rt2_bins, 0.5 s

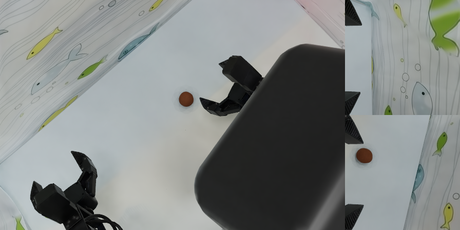R 231 -177 116, 64 13 -76, 19 -98 0, 97. L 373 229 176, 80 -14 -58, -16 -99 1, 103. Camera 147 65 1111, 10 -11 -99, -75 -66 0

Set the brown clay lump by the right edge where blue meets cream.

0 118 157 99 122 156 134 45 128 128 128 128 128 128 0
